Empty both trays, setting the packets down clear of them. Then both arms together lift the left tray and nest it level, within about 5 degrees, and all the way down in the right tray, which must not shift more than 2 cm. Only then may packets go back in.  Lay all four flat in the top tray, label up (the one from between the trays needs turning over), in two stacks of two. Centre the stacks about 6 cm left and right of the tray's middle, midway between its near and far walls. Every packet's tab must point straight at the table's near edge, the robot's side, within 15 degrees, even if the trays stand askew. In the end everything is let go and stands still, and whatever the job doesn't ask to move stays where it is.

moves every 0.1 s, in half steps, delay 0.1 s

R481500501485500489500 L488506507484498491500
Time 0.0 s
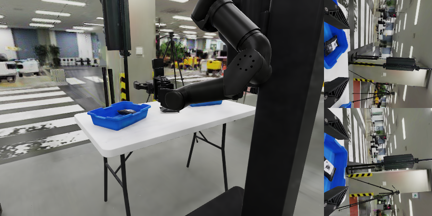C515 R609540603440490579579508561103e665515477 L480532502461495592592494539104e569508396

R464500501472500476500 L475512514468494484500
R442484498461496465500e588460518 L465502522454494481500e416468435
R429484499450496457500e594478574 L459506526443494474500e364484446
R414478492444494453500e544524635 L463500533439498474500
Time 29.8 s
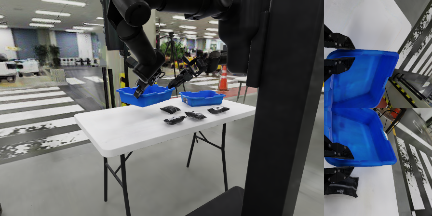C515 R518554578425564518556546569018e649493570 L470555520467564569557455569018e481468406

R611492563500518500490 L574482596504516500490
R613500562500518500490 L579490596502514499490
R611500563500518500490 L580492598502514499490e530608551
R611502563500518500490 L580492598504514499490e533602560
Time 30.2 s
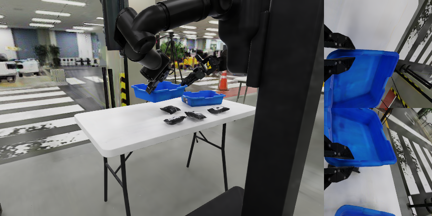C515 R541552591427563527563546562018e668485568 L486553538475564573565455562018e484486413

R610502561500516500490e573460473 L580492598504516499490
R610502561499516498490e567456473 L580494598501516497490
R610502561499518498490 L580494600502516499490
R609502562500518500490 L580494600502514499490
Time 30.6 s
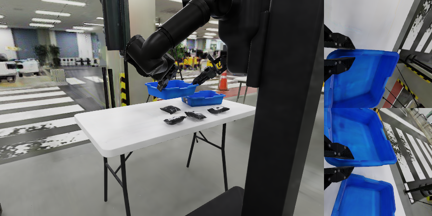C515 R563552604431563535570547554018e682476563 L503552558484563576571455553018e490503428

R608504560499516498490 L582496599501514497490
R609504562499516498490 L585494601502516499490e542542602
R609504562502516499490 L585494601500516500490e548534604
R608504560501518497490 L587496600499516498490
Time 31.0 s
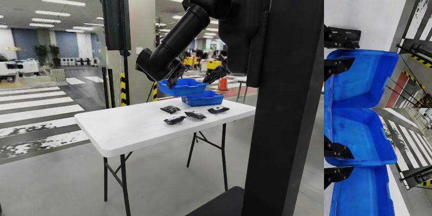C515 R584552617435563543576547546018e691465560 L519552578492563578577455545018e497511448

R608506560499518498490 L587496600501516497490
R607504562499516498490 L587494602502516499490
R609504562499516498490 L589496601500516500490
R603508559501516497490 L588498597500516500490
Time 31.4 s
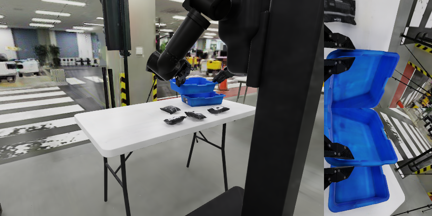C515 R605552629441563550580547536018e694457557 L536552598501563578581454536018e506513469

R598512555501516497490 L584502592500514500490
R576518542499512498490 L565510572499512498490
R557520532499510498490 L550512554499508498490
R530516517 L528510528
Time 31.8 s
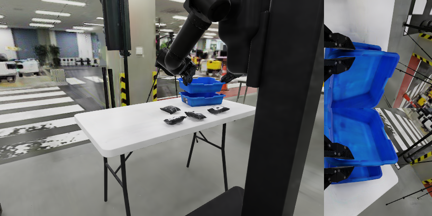C515 R621554639446563555584547529018e696454556 L550554614508562578584454528018e515509485

R513508506 L514502510
R503502503 L505498502
R503500503 L505496502
R503500503 L505496502
R503500501 L505496502
R503500501 L504498500
L504498500
L504498500
L503498501
hold
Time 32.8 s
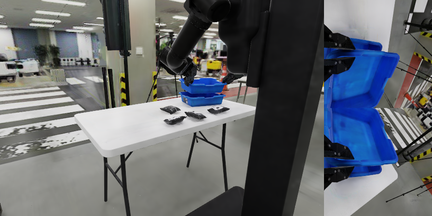C515 R624555640447564556584546527017e695455556 L552555616509563577584454528018e518507489

hold
R502514499 L503516501
R502528499497500497490 L504532500497502497490
R501544497496500495490 L503550497494502496490
R499548498496498495490 L501558497494500496490
R499546498 L501554497
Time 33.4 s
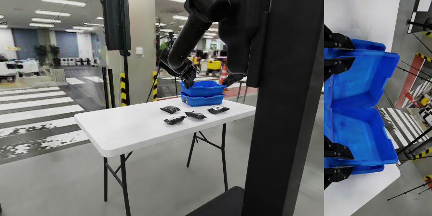C515 R625561640449566555585545526017e694459557 L553561617511564576583452528018e519507489

R499542496 L500548496e500496506
R497536497 L499540496e496494506
R494530496 L497532497
R496516495501500502514 L497520497501502502514
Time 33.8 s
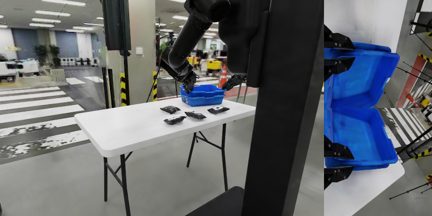C515 R625569640449567555586544526017e693464558 L553569617511564576583452529018e520507490

R497506497 L499510498
R497504497 L499506496
R501504497499500498493 L492508495499498503493
R504502499499500498490 L490510495497498503489
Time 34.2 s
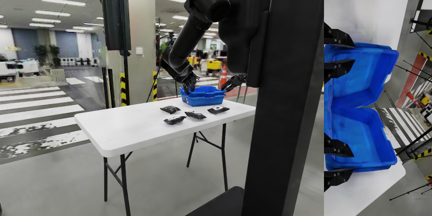C515 R624570640449566555585545526028e692466558 L554570617513564576583451527029e521507491

R502502499500500500492 L490510495499498503491
L493506498
L497504497
L497502499
